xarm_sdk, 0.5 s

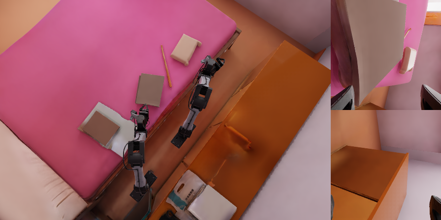R 103 -801 436, -21 -87 -44, -10 -42 90, 98. L 347 -211 339, 47 -74 -47, 25 -40 88, 66. Camera 56 -87 1728, 12 -15 -98, -79 -62 0
right.set_servo_cartesian([103.1, -801.3, 435.9, 115.8, 0.1, -13.5])
right.set_gripper_position(845)
left.set_servo_cartesian([347.1, -210.9, 339.2, 118.3, -0.1, 32.5])
left.set_gripper_position(569)

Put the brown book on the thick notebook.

right.set_servo_cartesian([103.2, -801.4, 436.0, 115.8, 0.1, -13.5])
right.set_gripper_position(850)
left.set_servo_cartesian([360.1, -206.8, 332.2, 120.1, 0.5, 35.1])
left.set_gripper_position(206)
